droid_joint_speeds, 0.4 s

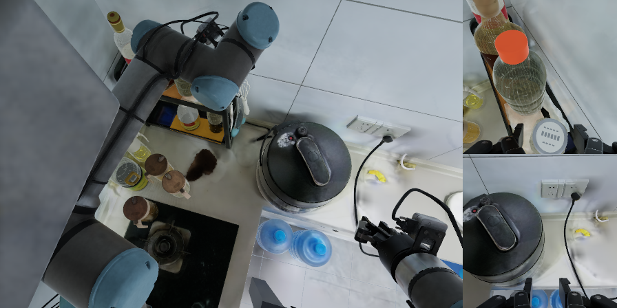R joints -73 -53 -113 -76 82 -164, 373 -370 427, 48 -1 -88, -2 -100 0, 35. L joints -106 -118 -52 -94 117 -256, 681 109 406, 21 41 -89, 88 -47 0, 63. Camera 268 -62 1020, 30 8 -95, 26 -97 0

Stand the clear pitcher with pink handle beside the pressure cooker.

[0.00, 0.00, 0.00, 0.00, 0.00, 0.00, 0.59, -0.04, -0.04, 0.20, -0.18, 0.00, -0.04, 0.29]
